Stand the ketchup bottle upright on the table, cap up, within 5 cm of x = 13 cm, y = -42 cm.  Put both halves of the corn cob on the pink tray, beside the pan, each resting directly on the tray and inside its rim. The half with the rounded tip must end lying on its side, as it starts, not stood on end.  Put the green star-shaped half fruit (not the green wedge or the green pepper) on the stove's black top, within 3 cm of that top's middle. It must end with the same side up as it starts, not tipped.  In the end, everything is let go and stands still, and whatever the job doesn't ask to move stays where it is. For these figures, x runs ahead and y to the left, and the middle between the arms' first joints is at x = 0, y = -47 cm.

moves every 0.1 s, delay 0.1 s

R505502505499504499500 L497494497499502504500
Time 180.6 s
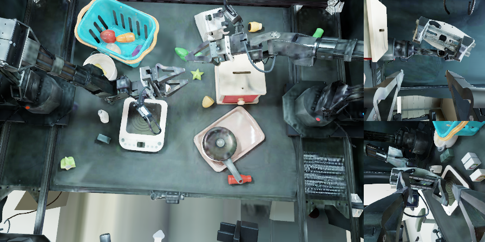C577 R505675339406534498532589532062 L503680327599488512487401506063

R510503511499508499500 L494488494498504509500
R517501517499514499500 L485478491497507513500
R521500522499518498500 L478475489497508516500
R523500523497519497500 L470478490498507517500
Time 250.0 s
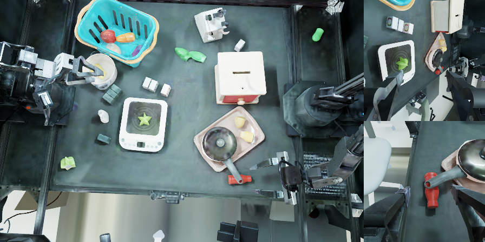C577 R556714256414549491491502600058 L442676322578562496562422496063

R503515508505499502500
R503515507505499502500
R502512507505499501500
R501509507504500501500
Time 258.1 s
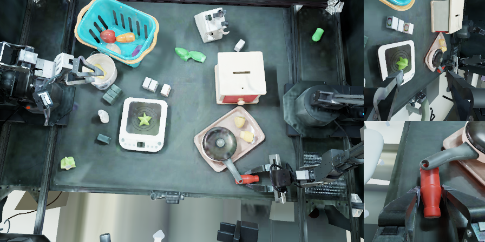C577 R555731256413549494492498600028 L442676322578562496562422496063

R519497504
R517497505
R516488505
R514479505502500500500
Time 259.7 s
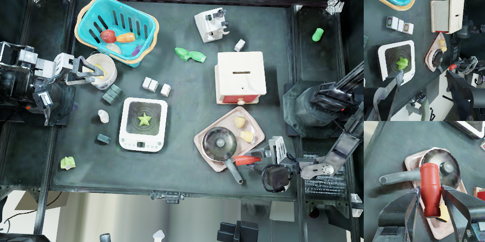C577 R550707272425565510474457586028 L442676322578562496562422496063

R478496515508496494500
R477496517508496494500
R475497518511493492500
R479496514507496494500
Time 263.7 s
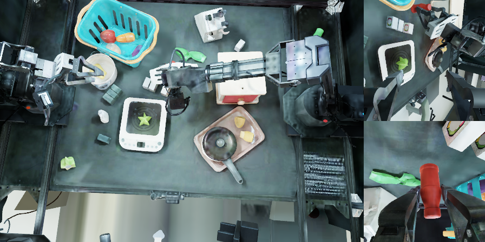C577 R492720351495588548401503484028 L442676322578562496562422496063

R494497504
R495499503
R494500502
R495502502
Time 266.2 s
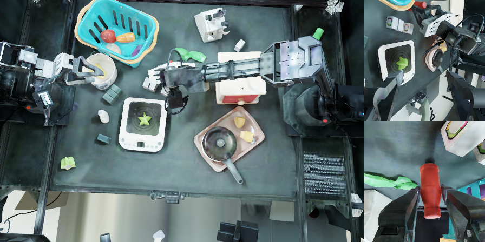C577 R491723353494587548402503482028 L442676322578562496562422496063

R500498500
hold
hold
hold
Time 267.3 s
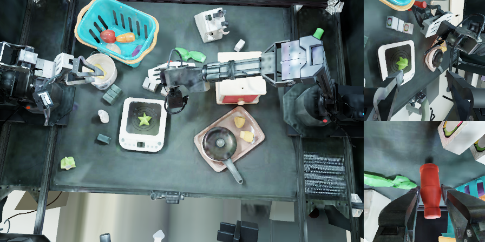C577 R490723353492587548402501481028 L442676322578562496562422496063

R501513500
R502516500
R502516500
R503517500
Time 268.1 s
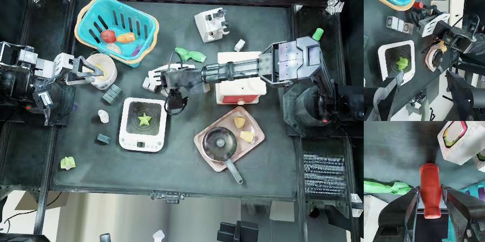C577 R490726353491587548402500481028 L442676322578562496562422496063

R503518500
R500500500500500500500
hold
hold
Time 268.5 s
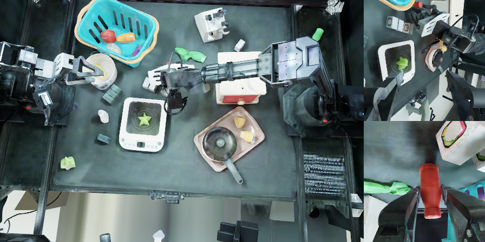C577 R489726353490587549402500481028 L442676322578562496562422496063

hold
R500501500500500500523
R500501500500500500523
R500501500500500500514
hold
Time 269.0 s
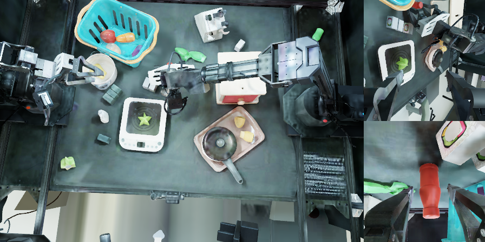C577 R489726353490587549402500481049 L442676322578562496562422496063

hold
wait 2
R501491497
R502481494
R501464490
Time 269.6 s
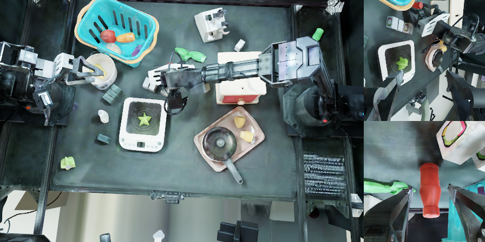C577 R490725353491587549402500482050 L442676322578562496562422496063

R500452487
R497451487
R496454489
R495470493
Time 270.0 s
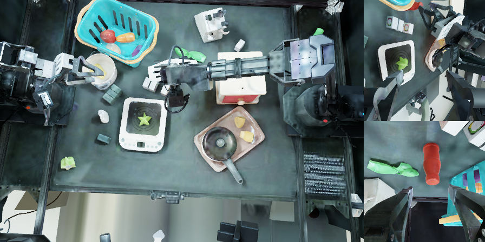C577 R491712351492587549402501482050 L442676322578562496562422496063

R495484495
R495493495
R495495495
R494495495
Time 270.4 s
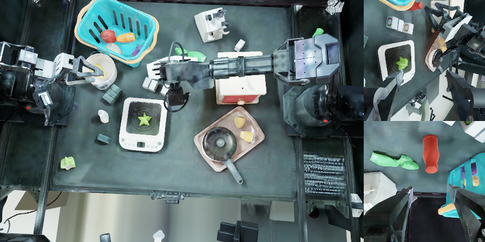C577 R491707351492587549402501483050 L442676322578562496562422496063

R495495496
R495495496
R495495496
R494495496
R495495496
R496496496
R496497496
R496497496
R496497496
R496497496
R497497496
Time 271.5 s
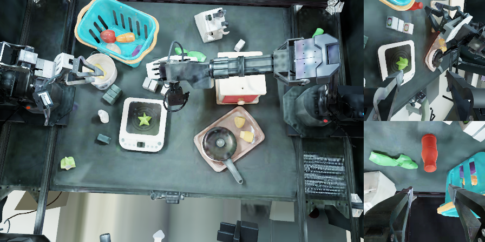C577 R491707351491587549402500482050 L442676322578562496562422496063

R497498496
R499499498
hold
hold
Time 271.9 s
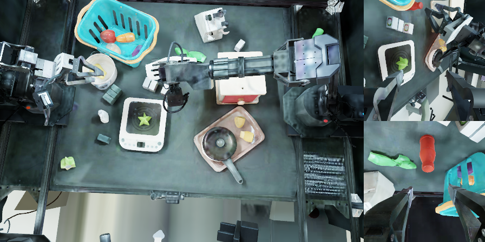C577 R490706350491587549402500482050 L442676322578562496562422496063

hold
hold
hold
hold
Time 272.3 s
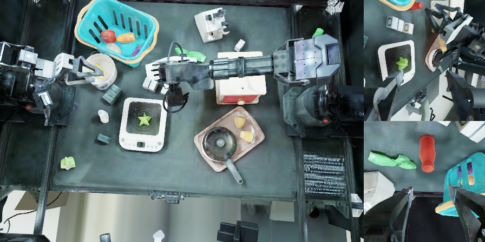C577 R490706350491587549402500482050 L442676322578562496562422496063

hold
hold
hold
hold
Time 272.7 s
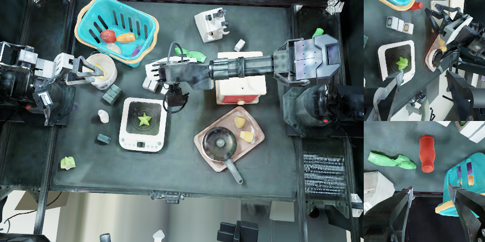C577 R490706350491587549402500481050 L442676322578562496562422496063

hold
hold
hold
hold
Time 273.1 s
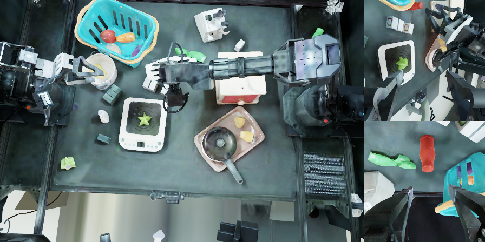C577 R490706350491587549402500481050 L442676322578562496562422496063

done
